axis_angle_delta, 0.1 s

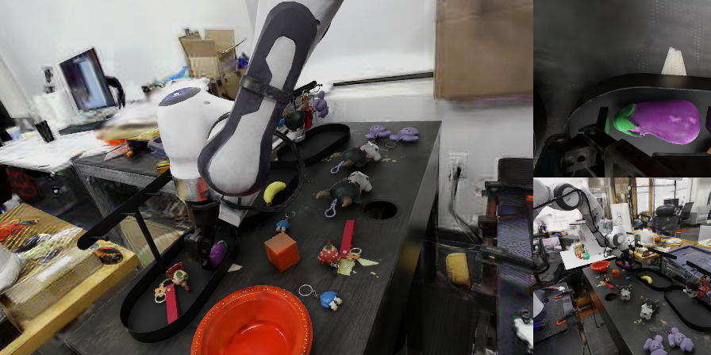R 679 200 23, 15 0 -99, -17 98 -3, 88. Camera 243 539 449, 54 -70 -46, -84 -50 -22

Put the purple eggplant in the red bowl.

position: 0.7 0.2 -0.7; rotation: 0.74 -0.68 -0.01 1.6
